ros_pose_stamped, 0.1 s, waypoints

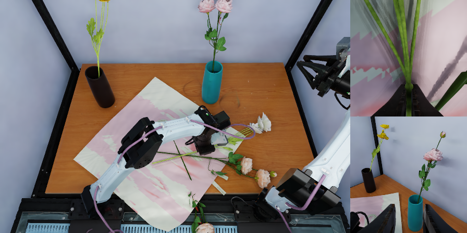R 291 -336 494, 73 68 -9, 68 -73 -1, 26. L 248 -101 20, 2 -5 -100, -96 -29 0, 3. Camera -173 -5 959, 53 2 -85, 2 -100 -2
right_pose: {position: {x: 0.2908, y: -0.3357, z: 0.4938}, orientation: {x: -0.688, y: -0.266, z: -0.627, w: 0.252}}
right_gripper: {position: 0.0256}
left_pose: {position: {x: 0.2477, y: -0.1010, z: 0.0204}, orientation: {x: 0.803, y: -0.595, z: 0.023, w: 0.017}}
left_gripper: {position: 0.0033}

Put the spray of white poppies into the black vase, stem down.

right_pose: {position: {x: 0.2912, y: -0.3359, z: 0.4934}, orientation: {x: -0.690, y: -0.263, z: -0.626, w: 0.250}}
left_pose: {position: {x: 0.2510, y: -0.0929, z: 0.0748}, orientation: {x: 0.805, y: -0.593, z: 0.024, w: 0.018}}
left_gripper: {position: 0.0000}
